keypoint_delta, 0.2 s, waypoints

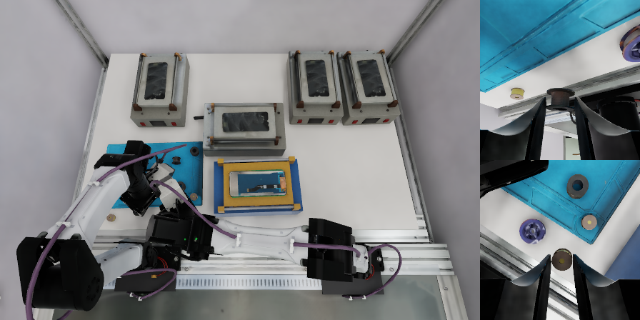R -165 756 111, -39 73 56, 82 0 57, 23. L -310 787 124, -10 99 -12, 83 1 -56, 29. Camera 844, 0 94 34, 100 0 0

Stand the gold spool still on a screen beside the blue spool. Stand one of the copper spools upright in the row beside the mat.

R492514494520495522483495494 L491518489469496507517497473
